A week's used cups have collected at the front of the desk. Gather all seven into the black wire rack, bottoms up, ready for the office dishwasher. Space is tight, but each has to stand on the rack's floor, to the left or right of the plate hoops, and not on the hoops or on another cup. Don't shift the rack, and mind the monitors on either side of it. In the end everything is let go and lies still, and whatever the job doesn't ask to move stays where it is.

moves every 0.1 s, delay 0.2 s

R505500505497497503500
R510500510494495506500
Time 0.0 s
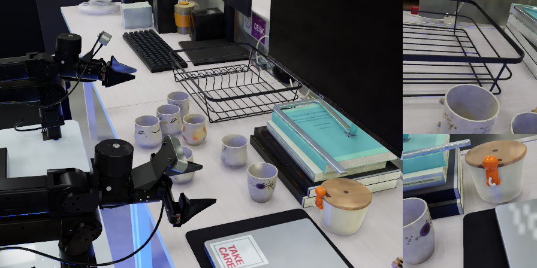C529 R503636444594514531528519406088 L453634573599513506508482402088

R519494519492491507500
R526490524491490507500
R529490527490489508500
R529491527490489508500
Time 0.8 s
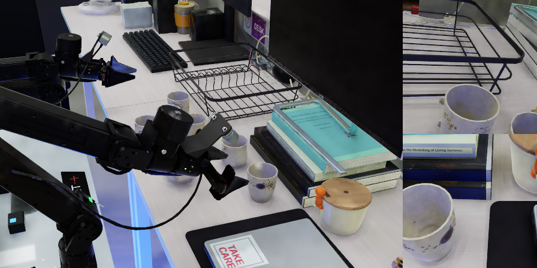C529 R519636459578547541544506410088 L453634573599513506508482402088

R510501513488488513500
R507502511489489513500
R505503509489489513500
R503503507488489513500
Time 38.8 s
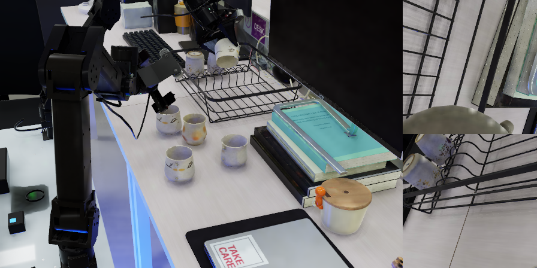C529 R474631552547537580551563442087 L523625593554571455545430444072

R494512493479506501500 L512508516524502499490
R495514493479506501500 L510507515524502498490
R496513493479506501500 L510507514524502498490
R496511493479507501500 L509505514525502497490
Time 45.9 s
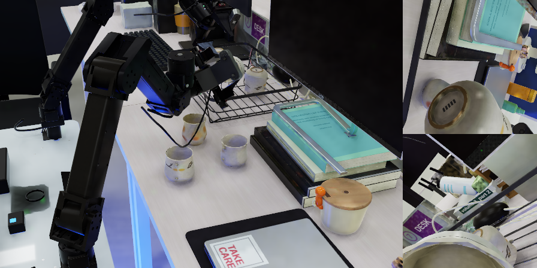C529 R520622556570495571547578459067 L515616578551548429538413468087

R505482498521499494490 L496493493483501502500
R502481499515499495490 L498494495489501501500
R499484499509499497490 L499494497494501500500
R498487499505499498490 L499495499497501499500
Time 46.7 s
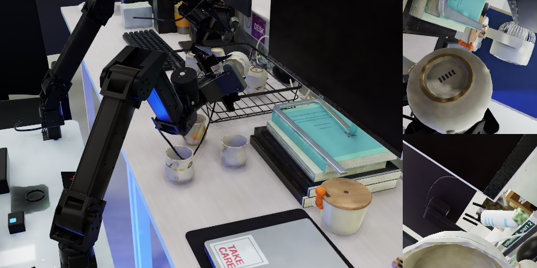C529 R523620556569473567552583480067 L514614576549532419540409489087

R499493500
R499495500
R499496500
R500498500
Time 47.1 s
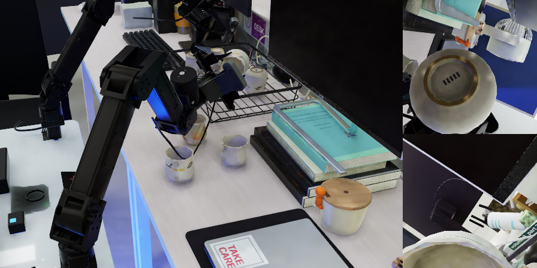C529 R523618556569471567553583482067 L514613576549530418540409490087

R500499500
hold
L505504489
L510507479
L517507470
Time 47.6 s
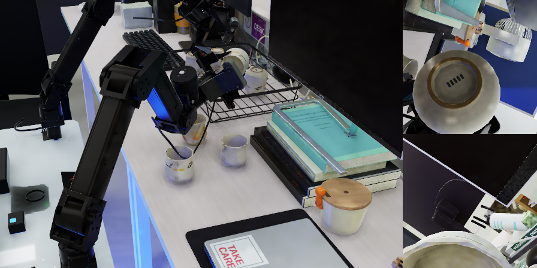C529 R523618556569471567553583482067 L514615576549530418541409491087

L520505467
L514502481
L514502484
L515504481
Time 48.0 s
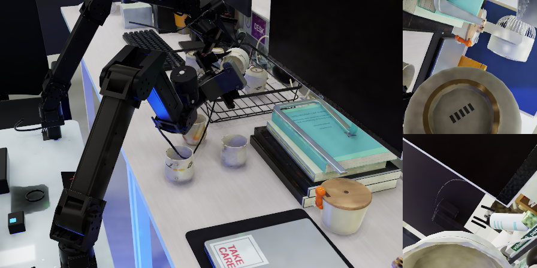C529 R523618556569471567553583482067 L519619564547530417541409491087

L514503482
L510500486
L506498497501498499460
L504499501501498500460
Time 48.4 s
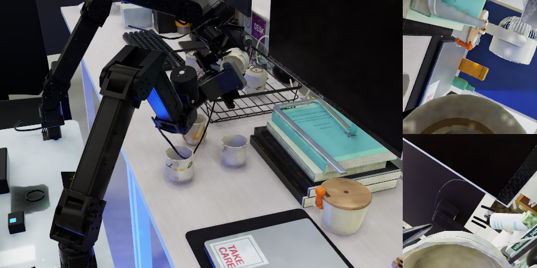C529 R523618556568471567553583482067 L523620557547530417541409490087

L503499501501498500472
R501498499 L502499501501498500475
L502499501501498500475
L502499501501498500475
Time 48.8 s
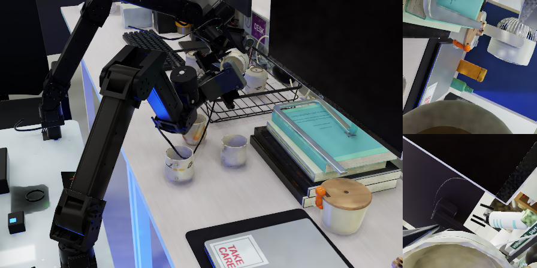C529 R523618556568471567553583482067 L523620557548529417540409491072

R500499499501501500522 L502499501
R500499499501501500522 L502499501
R500500500500501500517
R500505501 L500497499
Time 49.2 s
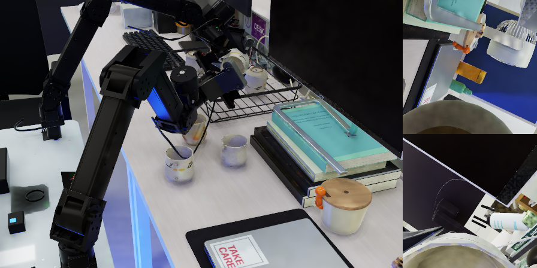C529 R523616555568469566554583484085 L524621558549531419542410491072

R500506501 L499497499
R500506501 L499497499
R500506501 L499497500
R499505494496499500500 L501498506502501498490
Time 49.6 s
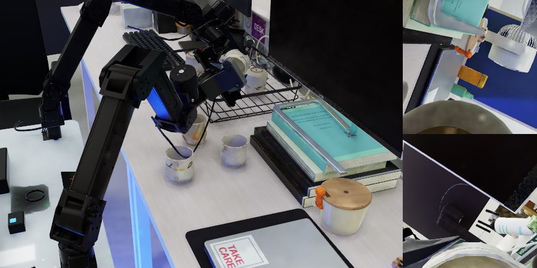C529 R523616555569469566553583483088 L524621558549531419542410491072

R496504487494499500500 L503499512504502497490
R494505477489497500500 L503504519510503495490
R493507470484495500500 L500512523515503494490
R494512467480494499500 L497514522518503493490
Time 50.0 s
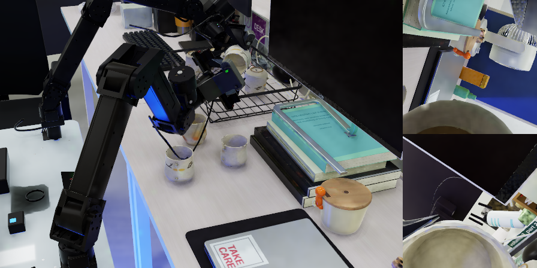C529 R521618551568475569553582478088 L525619562550533420536408485072

R494516468479494499500 L497514520519504492490
R494520469478494500500 L497513518519504492490
R494521469478494500500 L496513516520504492490
R494521468478493500500 L496512514520504492490
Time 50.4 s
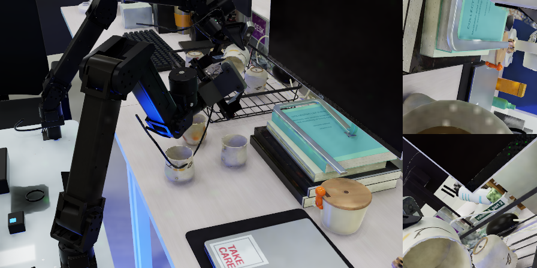C529 R519621537564493577555574462088 L525622569551545427526411463072

R493523468478493501500 L497510513520504491490
R494522469478494501500 L497506512519504491490
R494522470478494501500 L497505511519504490490
R494521473478493501500 L498505510520504490490
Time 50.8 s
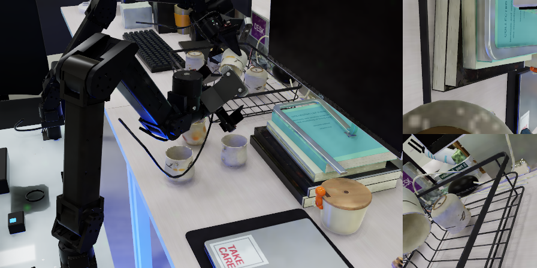C529 R518627524558513580558563448088 L524625574553556436514420441072

R494520476478493501500 L499505510520504490490
R495518480478493501500 L499504509520504490490
R496516483478494501500 L499504507520504490490
R496512486478494501500 L500503506520504490490
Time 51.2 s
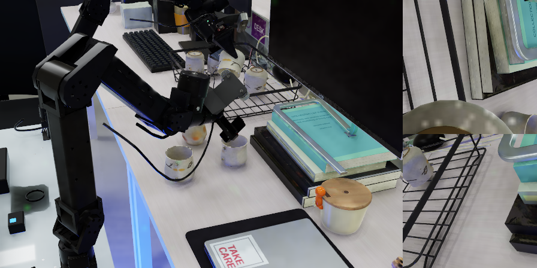C529 R516632514552535578562548438088 L522627578557563448503435424072

R496512487478494501500 L501502507521503490490
R497511489478494501500 L502502507521503490490
R498511489478494501500 L502502507521504490490
R499510490478494501500 L502502507520504490490
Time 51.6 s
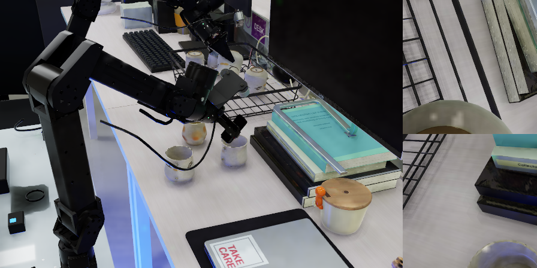C529 R514635510546554571567531433088 L522628579563568461493456411072

R498512490478495502500 L501502507520503490490
R498512490477495502500 L502501507521503489490
R498511490477495501500 L503500507521503489490
R498510490481496501500 L503499508518503490490
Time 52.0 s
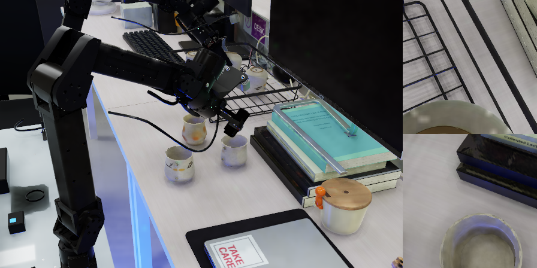C529 R514636507541571558572514432088 L521629581569568474484479404072

R498510490484496501500 L502499508515502492490
R499508493490498502500 L502499506510501495490
R499506496495499501500 L503499504505500497490
R500505499 L503499502
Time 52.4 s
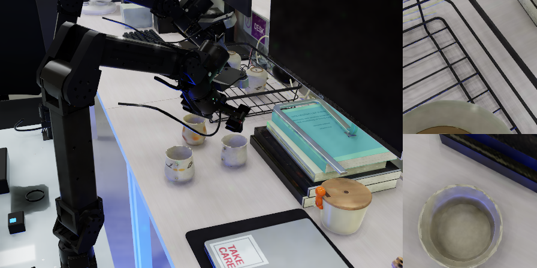C529 R514637504539580545575501434088 L521630582574565483480497402072

R500504500 L502500502
R500504500 L501500502
R500504500 L501500502
R501504499 L501500502
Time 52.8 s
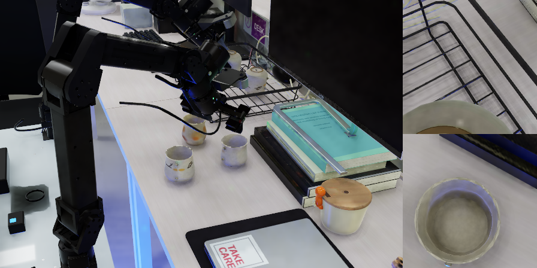C529 R513638504538581545576500435088 L521630583575564483479498402072

R500502499
hold
hold
hold
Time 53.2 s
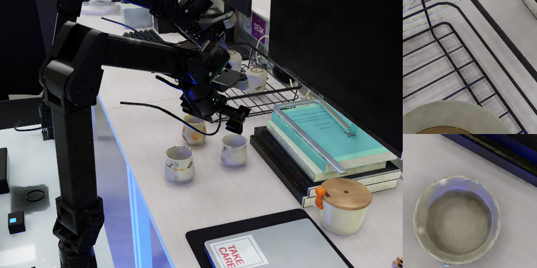C529 R514638504538581544576500434088 L522629583575564484480500402072

R503509503 L508509499
R506517506 L516519498
R510524510 L522529497
R512524513 L522533497
R510516511 L516521498
R510517511 L514521498
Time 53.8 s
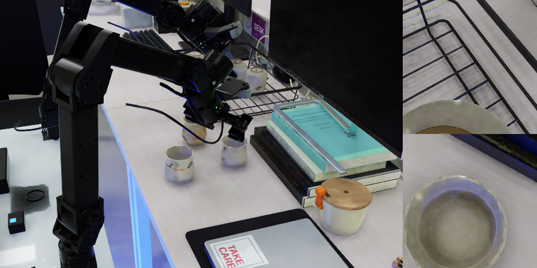C529 R515646506537582543576500434088 L527637582575565484479500402072

R512520513 L513525498
R512521512 L510528499
R510515510 L505525499
R508507509 L504515500
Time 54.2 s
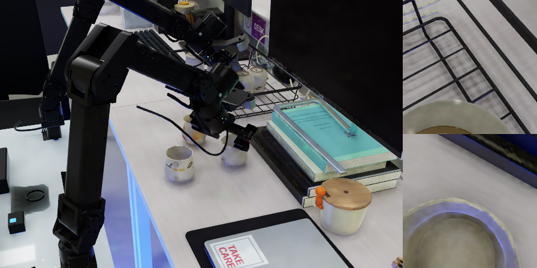C529 R519656510537583543576500434088 L532648581575564484479500402072

R507503507 L503510500
R505500505 L501508500
R504498504 L500506500
R503497503501500499460 L500505500500500501514
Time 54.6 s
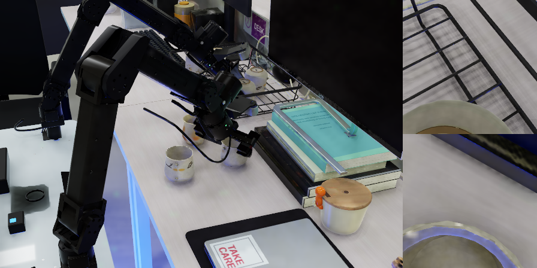C529 R521659512537582543576500434088 L532651581575564484479501402072

R502497502501500499460 L500504500500500501510
R502498502501500499472 L500504500500500501507
R502498502501500500483 L499505500
R502498502501500500483 L499505500
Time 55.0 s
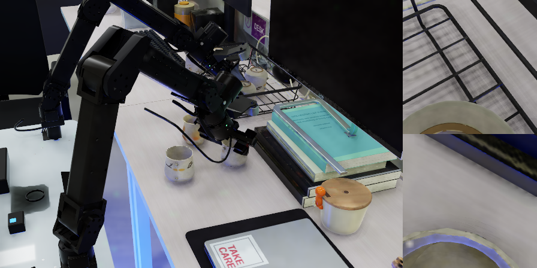C529 R521659512537582543576500434065 L533651581576563484479501402081

R501498501500500500483 L499505500
R500491501 L495498500
R500485500 L491491501
R500473500 L483480501
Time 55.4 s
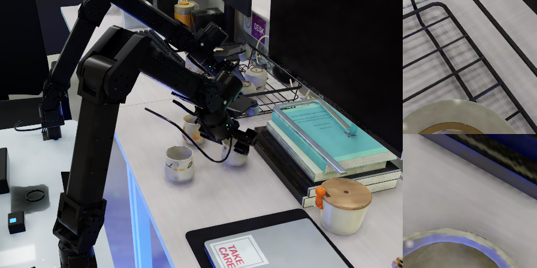C529 R521658513537582543576500434065 L532652581575564484479501402081

R499463499 L479471501
R499458503502500499490 L477468497494499502500
R498460507502501500490 L477470492489499505500
R496466515509501502490 L477472485483499508500
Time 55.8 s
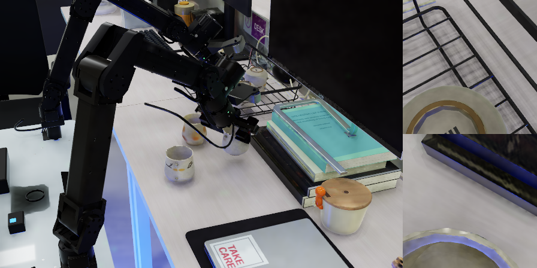C529 R522647513538581544576500435065 L527642581575564484480500402081

R494468522516501503490 L478471482480498509500
R494469527520501504490 L478471480479498510507
R495465531523500503490 L478472479479498510507
R496464531524500502490 L480474480478497510505
